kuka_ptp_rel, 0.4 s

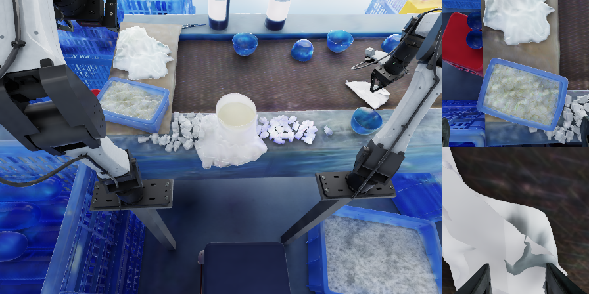R joints -30 126 93 -54 -1 -58, 370 -518 37, 4 0 -100, 46 -89 2, 41. L joints 12 78 99 -83 6 12, 280 351 343, 47 -1 -88, -3 -100 -1, 98. Camera -256 112 705, 51 -6 -86, -6 -100 4

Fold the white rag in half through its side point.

R: PTP_REL {A1 0.00, A2 -0.02, A3 -0.10, A4 0.10, A5 0.01, A6 0.00}
R: GRIP(41.6)
